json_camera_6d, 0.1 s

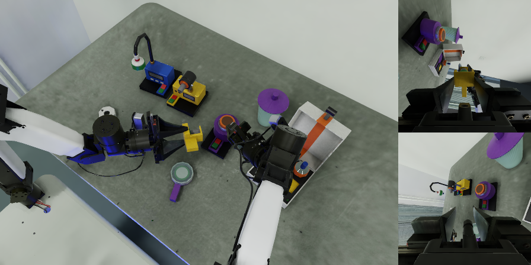R 87 0 737, -42 -42 80, 55 59 59, 38. L -39 9 732, 99 -13 9, -2 -69 -72, 44. Camera 821, 0 -50 -87
{"right": {"position": [0.087, 0.000, 0.737], "rotation": [0.720, -0.694, 0.018, 0.551, 0.586, 0.594], "gripper": 0.038}, "left": {"position": [-0.039, 0.009, 0.732], "rotation": [-0.156, -0.708, 0.689, -0.023, -0.694, -0.719], "gripper": 0.044}}

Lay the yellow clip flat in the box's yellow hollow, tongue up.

{"right": {"position": [0.039, 0.035, 0.701], "rotation": [0.706, -0.606, 0.367, 0.209, 0.673, 0.710], "gripper": 0.038}, "left": {"position": [-0.039, 0.009, 0.732], "rotation": [-0.156, -0.709, 0.687, -0.023, -0.693, -0.720], "gripper": 0.033}}
